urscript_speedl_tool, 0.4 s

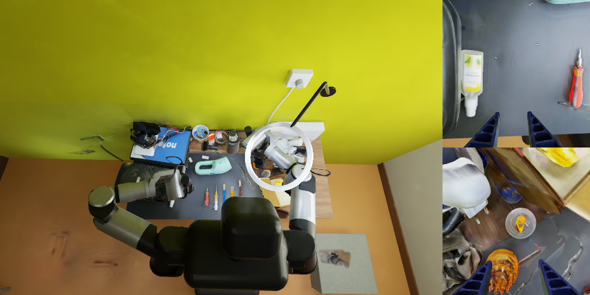R 262 1186 350, 36 91 -20, -45 -2 -89, 47. L -186 1157 202, 0 99 14, 100 0 -2, 29. Camera 1308, 1 93 36, 100 -1 0

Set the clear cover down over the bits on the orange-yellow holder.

speedl(in_tool([0.014, 0.015, 0.014, -0.03, 0.08, 0.11]), a=5) # right
rq_move(142) # right
speedl(in_tool([0.000, 0.000, 0.000, 0.00, 0.00, 0.00]), a=5) # left
rq_move(183) # left
